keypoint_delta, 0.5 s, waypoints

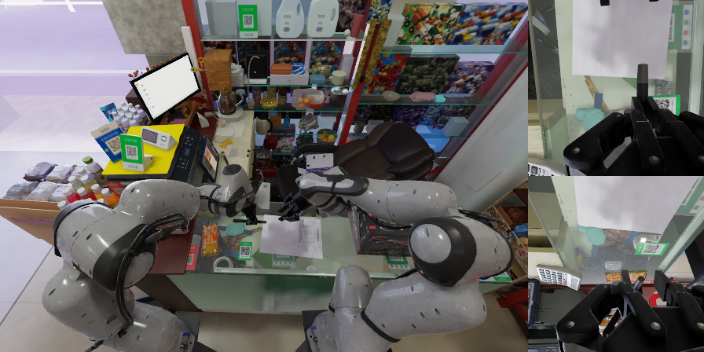R 66 885 552, -64 77 -3, 1 -3 -100, 39. L -54 912 537, 19 98 -2, -5 -1 -100, 14. Camera 1044, -1 75 66, 100 1 0

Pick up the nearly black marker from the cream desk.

R477507509498499505501503496 L514504515505501521499500495
